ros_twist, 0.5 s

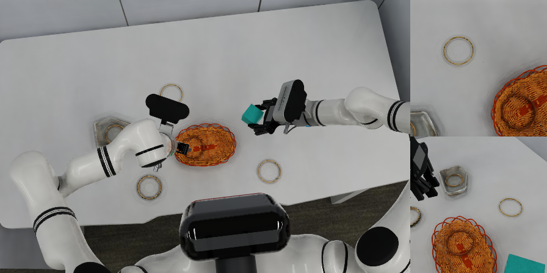R 378 -128 186, 28 57 -77, 90 -43 0, 46. L 337 92 163, 25 -11 -96, -42 -91 0, 18. Camera 17 49 1366, 27 -3 -96, -12 -99 0

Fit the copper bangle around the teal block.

right_twist: {linear: {x: 0.000, y: 0.000, z: 0.000}, angular: {x: 0.00, y: 0.00, z: 0.00}}
right_gripper: {position: 0.040}
left_twist: {linear: {x: 0.005, y: -0.029, z: -0.048}, angular: {x: 0.00, y: 0.00, z: 0.00}}
left_gripper: {position: 0.019}
